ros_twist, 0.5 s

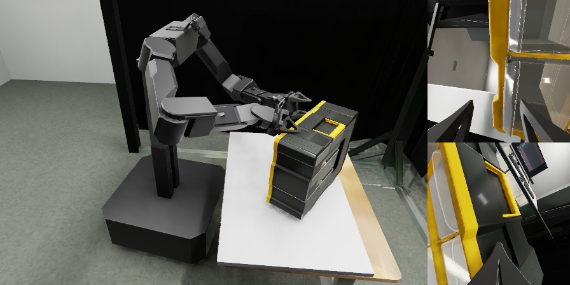R 656 -253 316, 92 18 -34, 38 -52 77, 0. L 691 -39 303, 89 -41 20, 18 -9 -98, 56. Base. Camera 621 -1213 888, -23 79 -56, 96 27 0

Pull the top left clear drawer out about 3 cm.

right_twist: {linear: {x: 0.000, y: 0.001, z: 0.002}, angular: {x: 0.01, y: 0.00, z: 0.00}}
right_gripper: {position: 0.000}
left_twist: {linear: {x: -0.012, y: 0.005, z: -0.004}, angular: {x: 0.00, y: 0.00, z: 0.00}}
left_gripper: {position: 0.055}
cmd_vel: {linear: {x: 0.000, y: 0.000}, angular: {z: 0.000}}
